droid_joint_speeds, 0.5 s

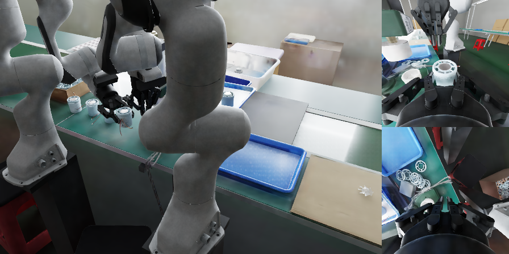R joints 30 -18 27 -156 11 139 118, 224 6 169, 1 -1 -100, -90 44 -2, 12. L joints 53 12 -50 -160 -58 114 119, 235 123 107, -32 -87 -37, -94 35 0, 51. Camera -515 -587 744, 72 40 -57, 48 -88 -1

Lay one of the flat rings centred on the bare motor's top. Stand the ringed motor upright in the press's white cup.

[0.00, -0.05, -0.03, -0.05, 0.00, 0.00, -0.03, 1.00, -0.06, 0.14, 0.01, 0.14, -0.52, 0.23, -0.01, 0.87]
